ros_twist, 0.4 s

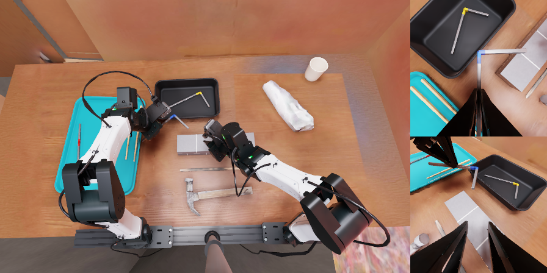R 322 17 106, 52 56 -65, 74 -67 1, 34. L 384 203 102, 29 -37 -89, -76 -66 3, 7. Camera 30 30 913, 35 0 -94, -3 -100 -1

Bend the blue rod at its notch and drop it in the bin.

right_twist: {linear: {x: -0.044, y: -0.101, z: 0.005}, angular: {x: -0.09, y: 0.06, z: 0.36}}
right_gripper: {position: 0.035}
left_twist: {linear: {x: 0.111, y: -0.055, z: -0.011}, angular: {x: -0.01, y: -0.02, z: -0.14}}
left_gripper: {position: 0.000}
